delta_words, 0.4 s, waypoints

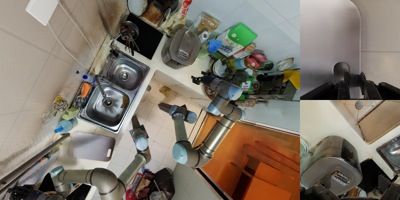R 513 811 129, -20 87 44, -92 -2 -38, 87. L -700 850 -597, -89 16 43, -14 -99 8, 22. Camera 1233, 19 98 -7, 98 -19 0

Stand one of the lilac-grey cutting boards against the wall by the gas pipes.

R open 1 L left 8 down 5 away 5 tipaway 0 close 22
